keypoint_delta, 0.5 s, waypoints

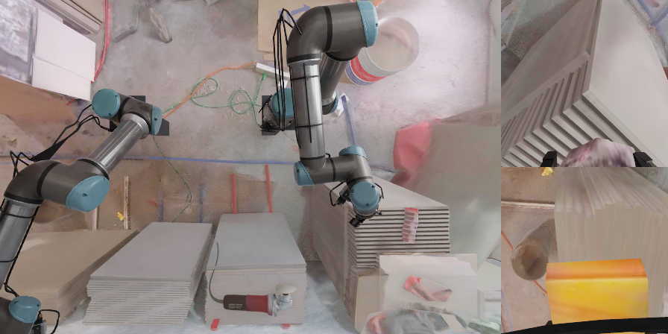R -792 1070 -526, -48 88 1, 2 1 -100, 62. L 446 1083 -176, 38 87 -30, 64 -1 77, 59. Camera 1183, 2 100 0, 100 -2 0

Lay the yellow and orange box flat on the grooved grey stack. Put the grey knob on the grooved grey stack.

R517439531500500504501500495 L438439556474500468526499530
